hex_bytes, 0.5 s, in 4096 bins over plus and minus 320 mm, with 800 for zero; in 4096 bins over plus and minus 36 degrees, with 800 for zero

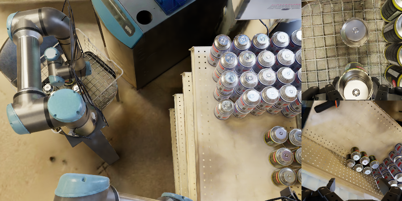R 394 914 -15, 35 89 29, -57 -5 82, 88. L -506 1886 729, 1 100 -1, -77 0 -64, 66. Camera 1312, 0 96 29, 100 0 0

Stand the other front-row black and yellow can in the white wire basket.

8008008008008008000018007FD8018008008006F0
